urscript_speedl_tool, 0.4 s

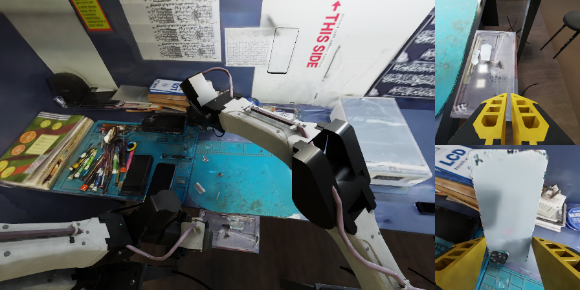R -62 479 436, -15 72 68, 98 0 22, 67. L -68 563 58, 69 72 -7, -9 -1 -100, 4. Camera 560, -4 84 54, 100 5 0

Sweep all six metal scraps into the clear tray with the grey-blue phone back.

speedl(in_tool([-0.044, -0.011, -0.016, -0.01, 0.00, -0.01]), a=5) # right
rq_move(126) # right
speedl(in_tool([0.000, 0.000, 0.000, 0.00, 0.00, 0.00]), a=5) # left
rq_move(255) # left
